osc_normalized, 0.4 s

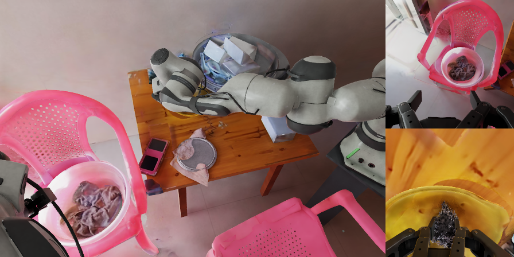R 630 -131 36, 5 -34 -94, 99 17 -1, 36. L 352 525 412, 49 -1 -87, 1 -100 1, 88. Camera -9 397 947, 45 -40 -80, -66 -75 0

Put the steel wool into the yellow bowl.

[-0.002, 0.003, 0.001, -0.003, 0.007, -0.005, -0.29, 0.000, 0.000, 0.000, 0.000, 0.000, 0.000, -1.00]
